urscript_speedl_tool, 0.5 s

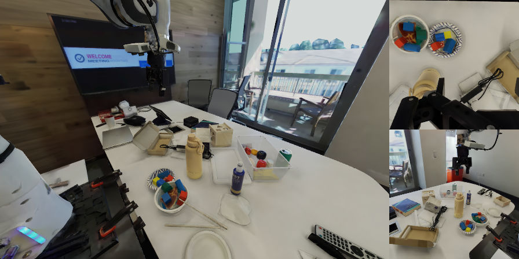R -170 120 581, -16 99 -5, -67 -7 74, 89. Camera 587, -1 45 89, 100 2 0

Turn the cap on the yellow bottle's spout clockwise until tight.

speedl(in_tool([-0.091, -0.073, 0.077, 0.04, -0.09, 0.01]), a=5)
rq_move(0)
